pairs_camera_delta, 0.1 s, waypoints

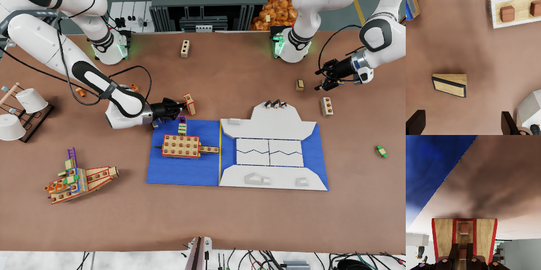R -103 -146 993, 80 -24 54, -47 -82 33, 13. L 558 -266 970, -47 19 86, -22 92 -32, 89. Camera 936, -2 -33 -94

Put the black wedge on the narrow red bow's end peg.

R: position x=+1 y=+1 z=+1 rotation rx=+0.5 ry=-0.2 rz=+0.3 grip=-13 | L: position x=+12 y=-22 z=+22 rotation rx=+0.3 ry=-0.6 rz=+1.0 grip=+1
